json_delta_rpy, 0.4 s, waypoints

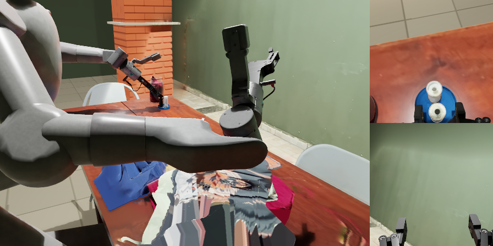R 565 -263 342, 47 79 39, 75 -59 29, 70. L 462 451 72, 72 4 -69, 6 -100 0, 36. Camera 225 -879 438, 25 90 -36, 96 -27 1

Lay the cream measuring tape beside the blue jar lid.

{"right": {"rotation": {"roll": 0.0, "pitch": 0.0, "yaw": -0.1}, "grip": 1.00}, "left": {"position": {"x": -6.7, "y": -91.5, "z": 29.9}, "rotation": {"roll": 1.0, "pitch": 2.7, "yaw": -7.7}, "grip": 0.57}}
